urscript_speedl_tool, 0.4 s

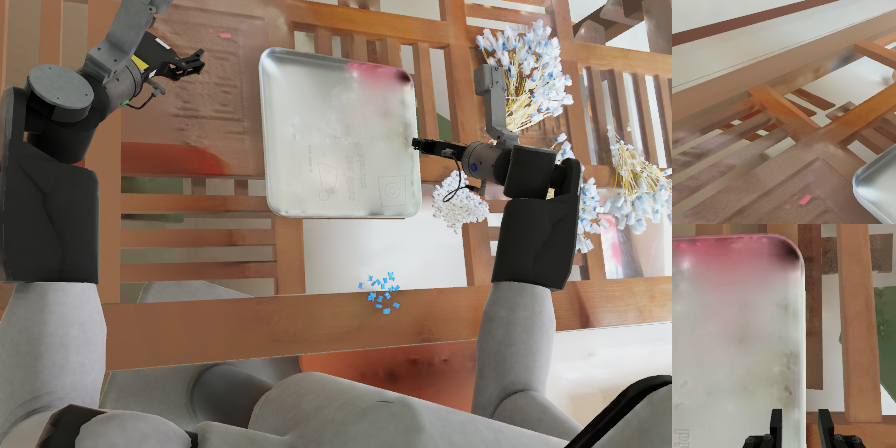R 481 800 321, -12 90 42, 99 12 3, 25. L 30 724 394, 43 56 71, 86 -1 -52, 70. Camera 847, 35 92 18, 93 -36 0

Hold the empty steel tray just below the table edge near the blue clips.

speedl(in_tool([0.002, 0.000, 0.007, 0.00, 0.00, 0.00]), a=5) # right
rq_move(167) # right
speedl(in_tool([0.000, 0.000, 0.000, 0.00, 0.00, 0.00]), a=5) # left
rq_move(0) # left
